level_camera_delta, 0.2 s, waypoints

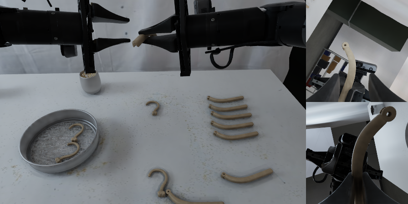R -13 157 389, -95 18 23, 14 97 -18, 11. L -64 158 416, 91 18 36, -3 -87 50, 32. Camera 485, 0 64 77, 100 1 0

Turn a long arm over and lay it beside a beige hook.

R489493502499500503489 L507496498501502498501
